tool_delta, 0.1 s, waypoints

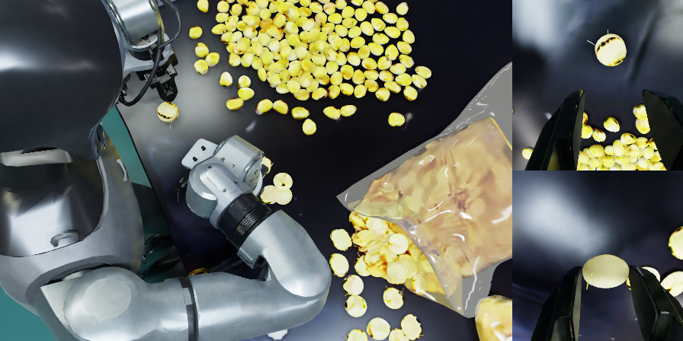R -23 667 178, -1 100 1, 59 0 81, 33. L -149 608 351, 0 100 -1, -49 0 87, 42. Camera 704, 0 95 32, 100 0 0

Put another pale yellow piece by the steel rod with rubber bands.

R502455511501497454493 L500499500499501499499
